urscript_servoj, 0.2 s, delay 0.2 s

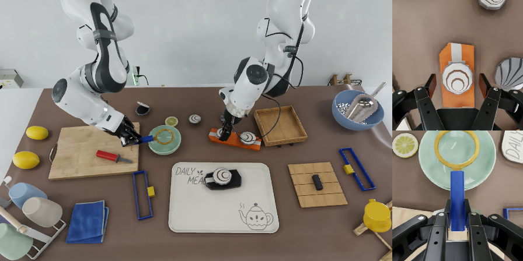R joints 26 4 -20 -128 38 124 -118, 502 -242 86, -9 49 -87, 98 21 1, 20. L joints -17 7 -19 -129 -14 138 86, 448 96 40, -6 -20 -98, -95 30 0, 72. Camera 1044 -44 891, -58 3 -81, 3 100 1
servoj([0.4563, 0.0694, -0.3541, -2.2261, 0.6694, 2.1627, -2.0669]) # right
rq_move(197) # right
servoj([-0.2964, 0.1144, -0.3349, -2.2563, -0.2493, 2.4145, 1.4975]) # left
rq_move(45) # left

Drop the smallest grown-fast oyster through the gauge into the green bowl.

rq_move(254) # right
rq_move(225) # left
